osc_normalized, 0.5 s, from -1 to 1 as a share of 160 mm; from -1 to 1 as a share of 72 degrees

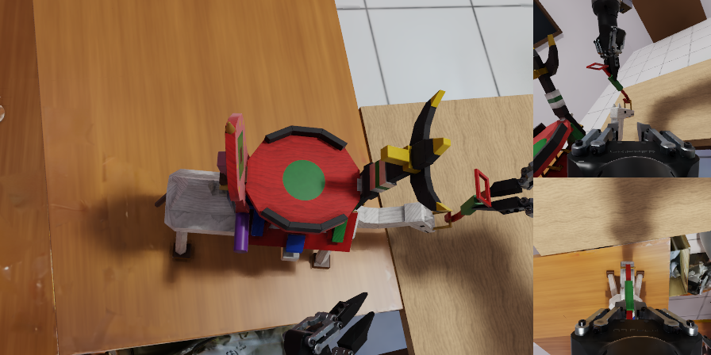R 504 -165 198, 7 64 -76, -99 10 0, 12. L 382 -3 192, 61 -73 -32, -74 -39 -55, 26. Camera 294 213 872, 34 -16 -93, -6 -99 14

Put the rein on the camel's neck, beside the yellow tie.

[0.011, 0.098, 0.299, -0.014, 0.004, 0.001, 1.00, 0.000, 0.000, 0.000, 0.000, 0.000, 0.000, 0.48]
